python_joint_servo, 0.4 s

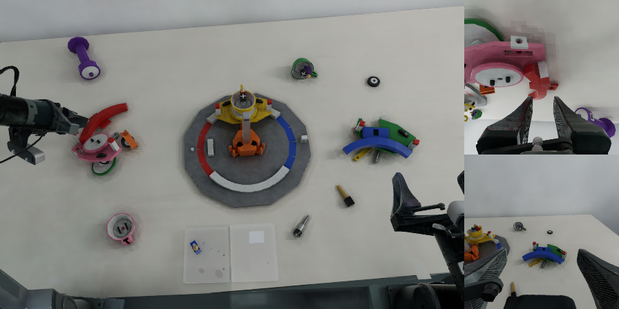R joints -4 1 0 7 19 -7, 181 -305 187, 97 -1 -22, -2 -100 -3, 100. L joints 29 119 -70 -47 46 -93, 414 358 64, 37 -40 -84, 54 83 -16, 31. Camera 2 0 695, 43 2 -90, -4 -100 -4
right.servo_j([-0.065, 0.012, -0.001, 0.129, 0.329, -0.117])
right.gripper.move(0.100)
left.servo_j([0.513, 2.083, -1.230, -0.821, 0.803, -1.631])
left.gripper.move(0.031)

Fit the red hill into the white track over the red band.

left.servo_j([0.505, 2.088, -1.239, -0.832, 0.800, -1.638])
